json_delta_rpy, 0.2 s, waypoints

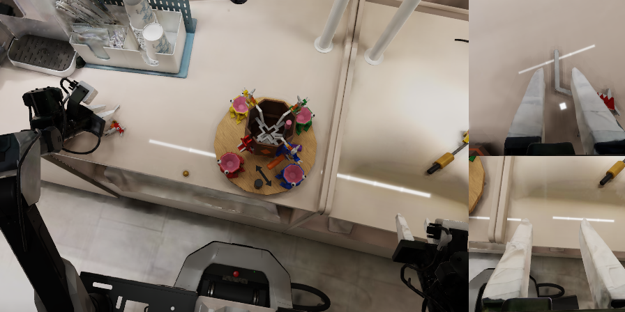R 296 -308 219, 78 2 -62, 3 -100 0, 40. L 486 430 38, 65 -27 -71, -39 -92 -1, 26. Camera 164 24 935, 27 5 -96, 17 -99 0

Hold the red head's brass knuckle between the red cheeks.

{"right": {"position": {"x": 0.0, "y": 0.0, "z": 0.2}, "rotation": {"roll": 0.0, "pitch": 0.0, "yaw": 0.1}, "grip": 0.41}, "left": {"position": {"x": 10.8, "y": -7.4, "z": -17.3}, "rotation": {"roll": -0.2, "pitch": 1.0, "yaw": -0.5}}}
